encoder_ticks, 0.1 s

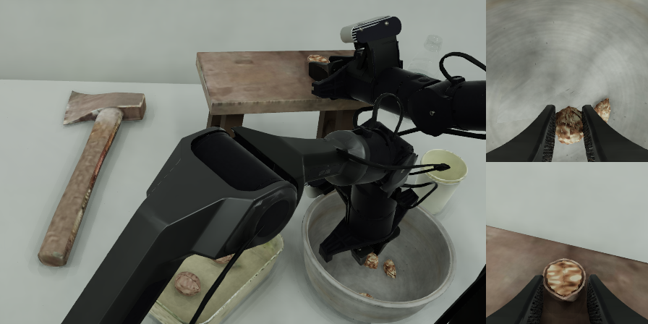R joints 25 113 -72 -2 -14 2, 512 -62 210, 84 40 -36, 43 -90 0, 31. L joints -55 133 -103 2 49 -82, 300 -112 47, 14 -23 -96, 42 -87 27, 19. Camera -234 214 718, 72 -17 -68, -12 -98 13
2332,3335,1229,2027,1886,2066,31,1421,3558,874,2069,2607,1120,19

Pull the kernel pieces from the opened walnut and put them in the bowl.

2336,3338,1228,2020,1883,2071,46,1415,3566,875,2081,2594,1113,34
